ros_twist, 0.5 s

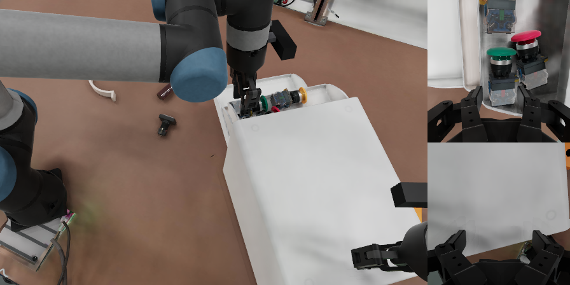R 141 -239 322, -3 -2 -100, 39 -92 1, 85. L 364 94 269, -18 -9 -98, -77 -61 20, 46. Camera -1 -1 832, 39 18 -90, 41 -91 0

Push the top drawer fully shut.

right_twist: {linear: {x: 0.000, y: 0.000, z: 0.000}, angular: {x: 0.00, y: 0.00, z: 0.00}}
right_gripper: {position: 0.085}
left_twist: {linear: {x: 0.030, y: 0.017, z: 0.086}, angular: {x: -0.07, y: 0.02, z: 0.00}}
left_gripper: {position: 0.046}
